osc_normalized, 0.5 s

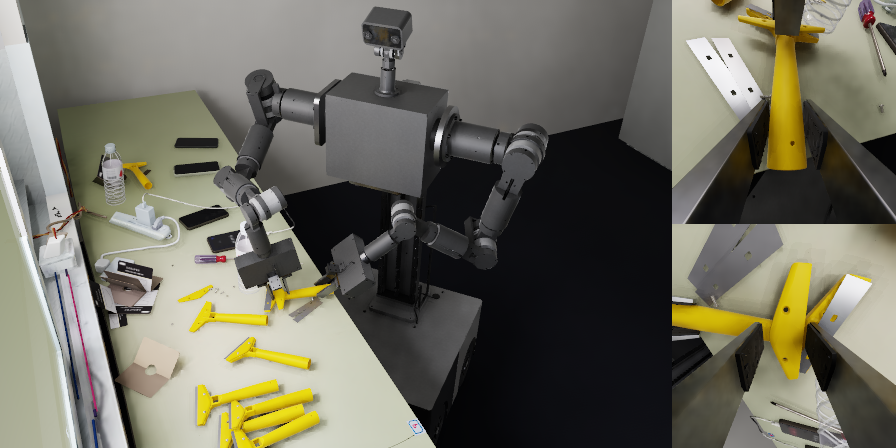R 446 -144 36, -26 8 -96, 64 -73 -23, 36. L 372 -52 23, 28 -67 -69, -77 -59 26, 27. Base. Camera 1701 624 1258, -75 -35 -56, -43 90 0

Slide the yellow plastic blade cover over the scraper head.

[0.003, 0.010, -0.010, -0.004, -0.010, 0.006, 0.17, 0.000, 0.000, 0.000, 0.000, 0.000, 0.000, 0.64, 0.000, 0.000, 0.000]
